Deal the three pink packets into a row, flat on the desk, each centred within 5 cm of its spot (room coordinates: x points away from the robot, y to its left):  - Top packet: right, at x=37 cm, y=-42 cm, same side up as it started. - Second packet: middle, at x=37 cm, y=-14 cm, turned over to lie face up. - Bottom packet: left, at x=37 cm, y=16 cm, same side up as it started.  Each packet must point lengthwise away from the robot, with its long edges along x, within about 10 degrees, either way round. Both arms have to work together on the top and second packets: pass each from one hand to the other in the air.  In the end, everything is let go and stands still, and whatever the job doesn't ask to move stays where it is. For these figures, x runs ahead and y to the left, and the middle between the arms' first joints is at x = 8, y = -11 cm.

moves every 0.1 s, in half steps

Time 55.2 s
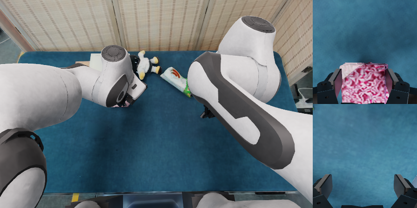C568 R528660315481597486535493406078e556556213 L464701339500600501436501423053e433563254

R456532529491484518500 L520472456496556498490
R456532529491484518500 L519472454496558500490
R456532529491484518500 L519472454496558500490
R455532531491484518500 L518472456496558498490
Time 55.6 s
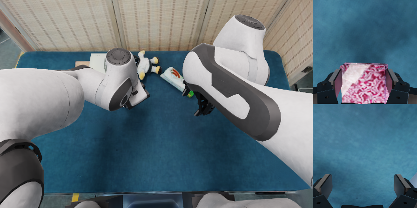C568 R523664317475595480543493410078e555555221 L468699335499600501417500445053e434562252

R455532531491484518500 L518472456496556498490
R456532529491484516500 L518472457496556498490
R456532529491484516500 L518472457496556498490
R454532527491484518500 L518474456496556498490
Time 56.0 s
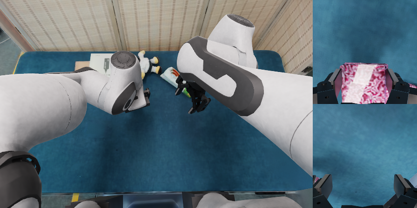C568 R518668321470592475550493414078e553555231 L472698331499600501404500470053e434561249

R454530527491482518500 L516474455496556498490
R455530525489482517500 L516474455496556500490
R455530525489482517500 L516474457496556500490
R455530525489484517500 L516474457496556498490
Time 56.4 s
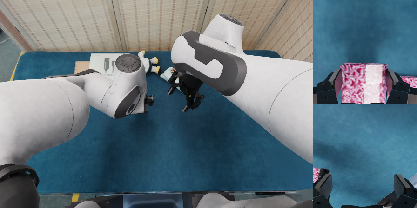C568 R512672323466589470558495419078e550556240 L475697328499600501400499498053e435560246

R455530525489484517500 L518474457496556498490
R457532526489484517500 L518474457496556498490
R457532526488484519500 L518474456496556500490
R455532525488484519500 L518474456496556500490
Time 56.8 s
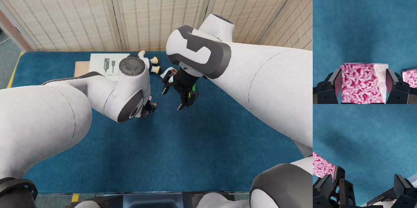C568 R507676326462585463565496424078e547558249 L478695324499600501403499526053e436559243

R457530526489484517500 L518476456496556500490
R458528524491484516500 L518476457496550498490
R463522522492488514500 L514478460496540498490
R465518518493490512500 L511480463496534498490
